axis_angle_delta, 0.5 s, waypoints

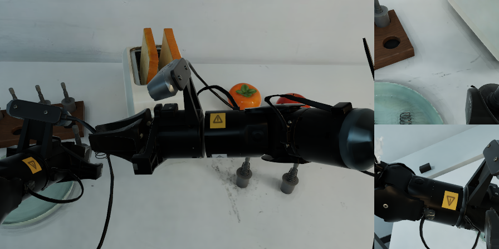R 299 126 225, 10 98 -16, 93 -15 -32, 15. L 379 201 111, 81 -20 -56, -24 -97 -1, 26. Camera 19 29 507, 73 -2 -68, -1 -100 2

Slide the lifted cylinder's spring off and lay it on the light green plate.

right position: 1.8 2.6 -2.6; rotation: 0.11 0.97 -0.21 25.3; gripper: 1.0
left position: 7.7 3.9 -0.8; rotation: 0.01 0.15 0.99 7.3; gripper: 0.0
